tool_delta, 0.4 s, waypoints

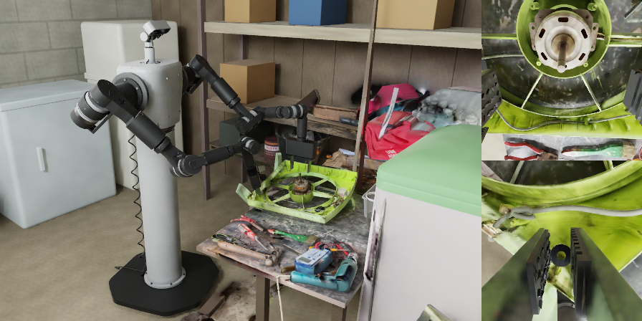R 81 845 1903, 24 94 25, 14 22 -97, 13. L 285 746 1935, 1 100 1, 84 0 -54, 80. Camera 936, 0 34 94, 100 0 0

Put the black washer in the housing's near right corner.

R494500525500500500495 L500500500
